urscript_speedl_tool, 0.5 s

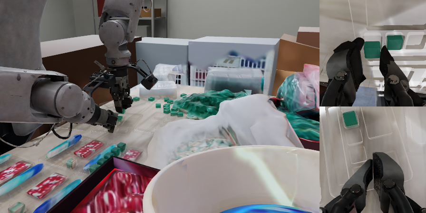R -139 322 739, 36 57 74, 90 0 -43, 0. L -133 317 856, 0 100 0, -22 1 -98, 18. Camera 352, 0 34 94, 100 1 0

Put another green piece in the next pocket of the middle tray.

speedl(in_tool([0.000, 0.000, 0.000, 0.00, 0.00, 0.00]), a=5) # right
rq_move(255) # right
speedl(in_tool([0.001, 0.000, 0.020, 0.00, 0.00, 0.02]), a=5) # left
rq_move(255) # left
